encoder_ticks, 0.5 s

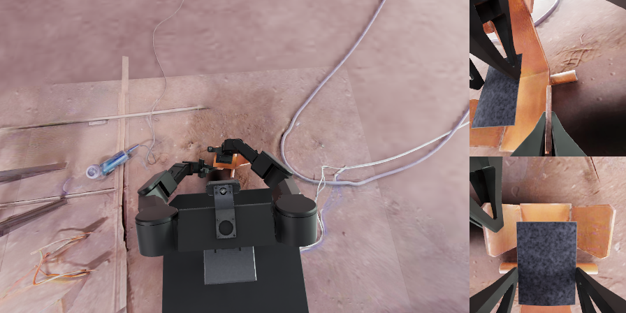R joints -34 4 53 -52 -16 40 59, 414 8 104, 3 16 -99, 98 -18 0, 60. L joints 28 -19 -64 41 -27 -24 51, 362 70 69, 4 -91 -41, -91 14 -39, 5. Camera -49 -22 1425, 33 -2 -94, -7 -100 -1
1661,2091,2652,1460,1865,2500,2722,60,2363,1829,1322,2516,1741,1780,2623,5

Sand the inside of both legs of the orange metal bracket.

1641,2052,2681,1576,1906,2489,2648,49,2380,1883,1311,2363,1731,1824,2730,0
